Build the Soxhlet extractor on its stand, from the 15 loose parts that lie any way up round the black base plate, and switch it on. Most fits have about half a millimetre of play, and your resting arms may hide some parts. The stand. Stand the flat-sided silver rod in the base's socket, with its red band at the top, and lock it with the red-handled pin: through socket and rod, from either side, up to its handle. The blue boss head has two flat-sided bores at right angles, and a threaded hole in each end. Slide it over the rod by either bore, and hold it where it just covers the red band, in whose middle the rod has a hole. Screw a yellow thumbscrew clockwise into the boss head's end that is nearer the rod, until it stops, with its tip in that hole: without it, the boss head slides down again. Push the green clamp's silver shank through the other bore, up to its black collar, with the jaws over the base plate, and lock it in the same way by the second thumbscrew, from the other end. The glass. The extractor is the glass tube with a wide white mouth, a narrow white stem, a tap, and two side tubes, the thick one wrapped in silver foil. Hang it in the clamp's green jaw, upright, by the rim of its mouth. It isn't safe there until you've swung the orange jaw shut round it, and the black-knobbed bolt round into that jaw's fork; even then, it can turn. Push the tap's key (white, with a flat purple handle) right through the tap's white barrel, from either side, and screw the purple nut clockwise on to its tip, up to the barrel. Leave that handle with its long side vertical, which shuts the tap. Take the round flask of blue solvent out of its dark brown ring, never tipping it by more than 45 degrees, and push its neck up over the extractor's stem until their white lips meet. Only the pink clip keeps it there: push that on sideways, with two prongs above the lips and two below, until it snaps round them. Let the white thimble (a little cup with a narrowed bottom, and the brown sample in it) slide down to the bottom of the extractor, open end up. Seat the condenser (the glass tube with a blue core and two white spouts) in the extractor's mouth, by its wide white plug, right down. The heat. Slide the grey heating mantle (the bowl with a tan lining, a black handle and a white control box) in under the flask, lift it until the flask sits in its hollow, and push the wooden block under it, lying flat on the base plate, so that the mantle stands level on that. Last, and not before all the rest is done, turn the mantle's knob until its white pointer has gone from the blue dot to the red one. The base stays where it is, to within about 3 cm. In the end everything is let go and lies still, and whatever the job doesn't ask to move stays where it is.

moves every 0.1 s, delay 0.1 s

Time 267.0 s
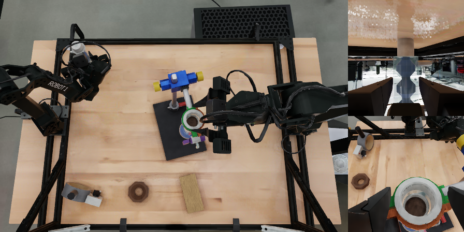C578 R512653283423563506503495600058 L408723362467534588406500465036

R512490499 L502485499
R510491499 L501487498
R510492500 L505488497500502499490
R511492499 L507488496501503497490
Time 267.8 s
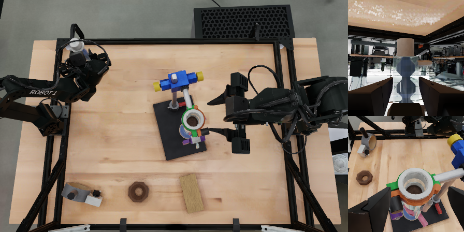C578 R521645283423563506503495600058 L413712360475534591404507471036

R511491499 L509489494501503495490
R511491500 L509490495501503495490
R510492500 L510490495502503494490
R509493499 L510490495502503494490
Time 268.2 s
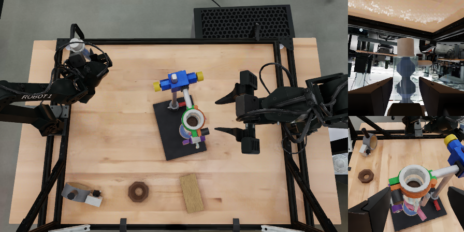C578 R525642282422563506503495600058 L416709358480533592404513475036

R508494500 L510489494501503493490
R508494499 L509490495501502493490
R504496499 L510490495501503493490
R502498500 L510491495501503493490
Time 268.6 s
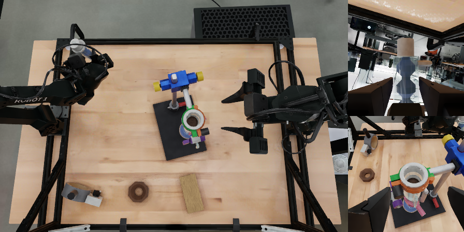C578 R528640282422563506503495600058 L420704356487533594405524479036

L510491494501503493490
L510491495501503493490
L510491495501503492490
L510490495501502492490
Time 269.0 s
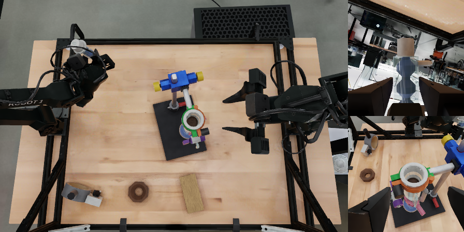C578 R528639282422563506503495600058 L424701354495533594407533483036

L511490494500502491490
L510491495500503492490
L510490495501503492490
L510490495500503492490
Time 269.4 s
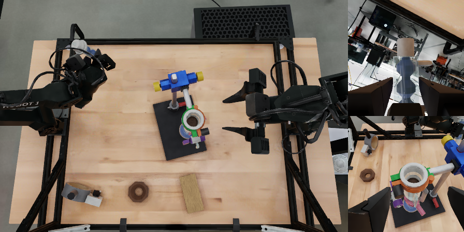C578 R528639282422563506503495600058 L429697352501532595411543487036

L511490495500502491490
L510490495500502491490
L511490494500503491490
L510490495500502490490
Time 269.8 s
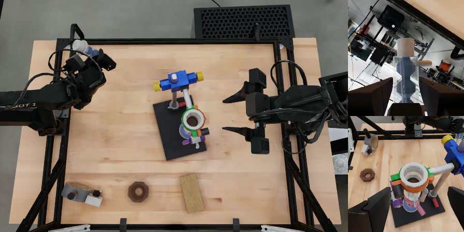C578 R528639282422563506503495600058 L433693349509532595416554490036

L511490495499502490490
L510491495499502491490
L510491494499503492490
L511490494499503491490
